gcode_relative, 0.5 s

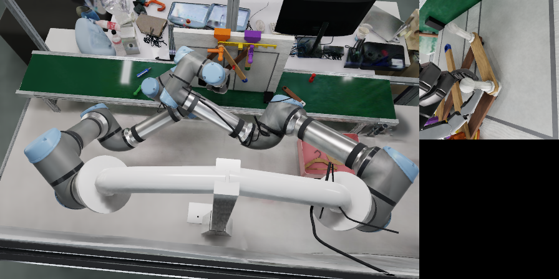R 653 101 469, 81 55 -21, 13 -52 -84, 14, tips -36 113 197, -34 144 198, -24 122 123, -46 121 109, -64 115 91. L 646 192 303, 96 -16 -23, -25 -13 -96, 34, tips 40 105 197, 36 154 199, 26 121 119, 47 120 105, 66 113 87. Camera -203 24 1623, 40 3 -92, 8 -100 0

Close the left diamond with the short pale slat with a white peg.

T1 G91 G1 X-0.5 Y0.2 Z0.5 A0.1 B0.0 C0.1 S57.6
T1 M100 (thumb) 2.2 -13.5 7.0
T1 M100 (index) 1.8 15.4 6.8
T2 G91 G1 X0.0 Y0.0 Z0.0 A0.0 B0.0 C0.0 S37.4
